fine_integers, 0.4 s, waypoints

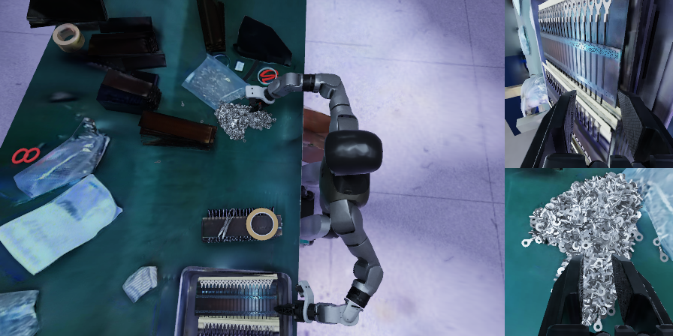R 313 -299 81, 62 13 -77, 18 -98 -3, 23. L 148 415 85, 82 5 -57, -57 -3 -82, 36. Camera 243 301 1208, 3 -30 -95, -100 -10 -1
31299,-29855,8078,-28713,-2410,-10217,2270,14762,41486,8503,-16803,15824,-8305,3561

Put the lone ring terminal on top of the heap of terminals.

31200,-30402,8401,-28932,-2259,-10219,2386,11899,41123,15074,-16182,15046,-9066,3584
